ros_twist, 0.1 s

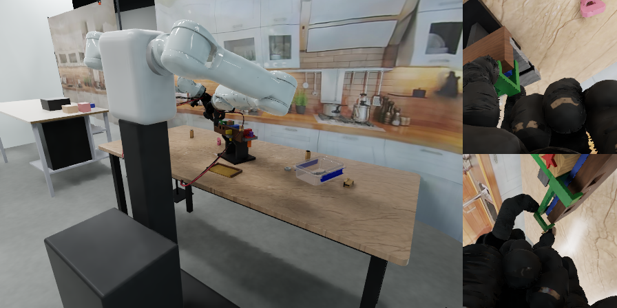R 436 57 210, 39 12 -91, -34 -90 -27, 68, tips -30 -111 196, -30 -194 196, 6 -121 123, 17 -127 123, 27 -118 106. L 506 116 189, -8 -25 -96, 95 -32 0, 28, tips -6 117 196, -12 159 200, 3 115 136, 20 117 137, 34 114 113. Camera -528 -766 485, 75 57 -34, 60 -80 0

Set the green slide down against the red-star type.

right_twist: {linear: {x: 0.000, y: 0.000, z: 0.000}, angular: {x: 0.00, y: 0.00, z: 0.00}}
right_gripper: {position: 0.070}
right_thumb: {thumb_x: 0.000, thumb_y: 0.000, thumb_z: 0.000}
right_index: {index_x: 0.000, index_y: 0.000, index_z: 0.000}
right_middle: {middle_x: 0.000, middle_y: 0.000, middle_z: 0.000}
right_ring: {ring_x: 0.000, ring_y: 0.000, ring_z: 0.000}
right_little: {little_x: 0.000, little_y: 0.000, little_z: 0.000}
left_twist: {linear: {x: -0.001, y: -0.001, z: -0.015}, angular: {x: 0.00, y: 0.00, z: 0.00}}
left_gripper: {position: 0.000}
left_thumb: {thumb_x: 0.000, thumb_y: 0.000, thumb_z: 0.000}
left_index: {index_x: 0.000, index_y: 0.000, index_z: 0.000}
left_middle: {middle_x: 0.000, middle_y: 0.000, middle_z: 0.000}
left_ring: {ring_x: 0.000, ring_y: 0.000, ring_z: 0.000}
left_little: {little_x: 0.000, little_y: 0.000, little_z: 0.000}
